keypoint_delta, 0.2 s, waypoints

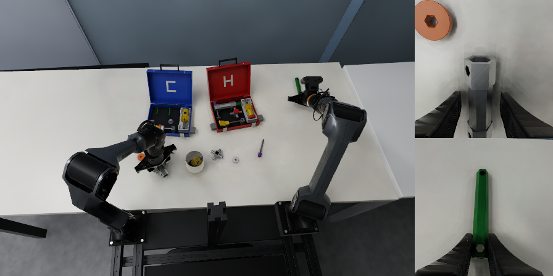R 428 903 694, -1 70 71, 100 0 0, 18. L -184 905 359, 1 100 0, 82 -1 57, 42. Camera 922, 0 88 47, 100 0 0

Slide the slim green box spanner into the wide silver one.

R500500500513500500487500500 L500501500489501492509500506
